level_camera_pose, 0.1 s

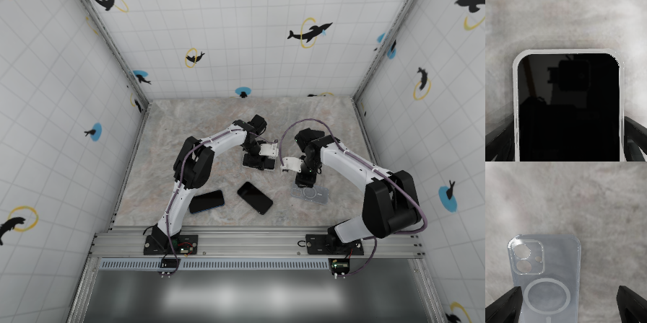R 209 783 362, -6 100 3, 27 -2 96, 69. L 60 838 475, 41 91 -8, -19 -1 -98, 75. Camera 852, -3 87 49, 100 4 0
R552696341494600503527498596069 L515709369541591492481499402075

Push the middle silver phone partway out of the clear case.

R550692341479596519537490592070 L516706370546589493480502402035
